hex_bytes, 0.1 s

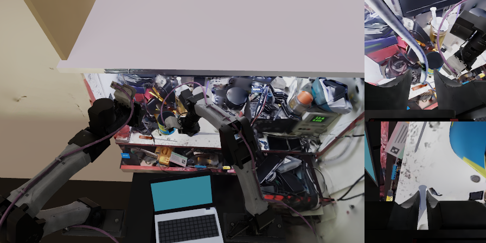R 29 876 484, -31 95 -10, -26 2 96, 11. L -170 640 465, 43 29 85, 89 -1 -45, 40. Camera 1051, -1 84 54, 100 1 0

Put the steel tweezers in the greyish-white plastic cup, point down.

8088037FF800800800FFF8008008008008008008B5
